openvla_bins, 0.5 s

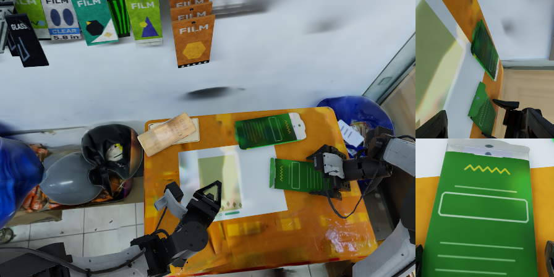R 298 105 858, -71 22 67, 3 -94 33, 98. L 12 134 751, 45 -60 66, 27 -61 -74, 63. Camera 843, 0 -41 -91

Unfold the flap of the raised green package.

128 129 131 113 133 141 254 128 128 128 128 128 128 161
